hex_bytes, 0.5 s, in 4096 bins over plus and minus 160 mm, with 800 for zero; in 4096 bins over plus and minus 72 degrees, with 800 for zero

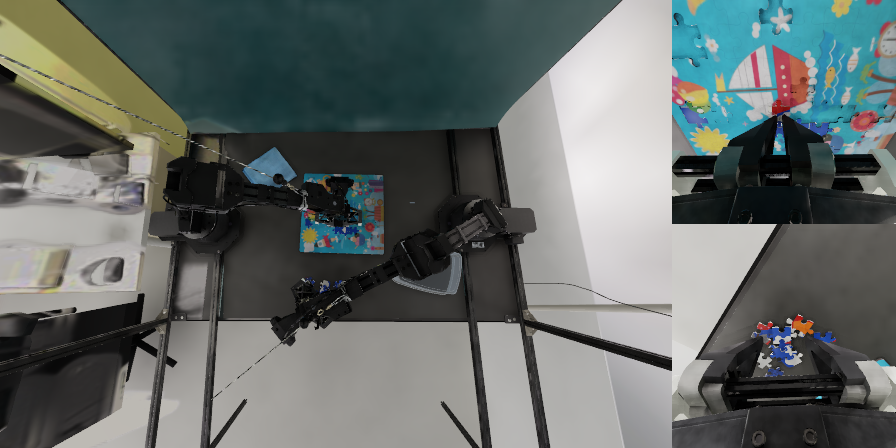R -86 775 -100, -3 100 -1, -67 -1 75, 51. L -8 789 164, -1 100 0, 100 1 -4, 4. Camera 807, -2 98 20, 100 2 0

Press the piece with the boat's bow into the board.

8048028068007FE8052D18018047B9800800800F1A
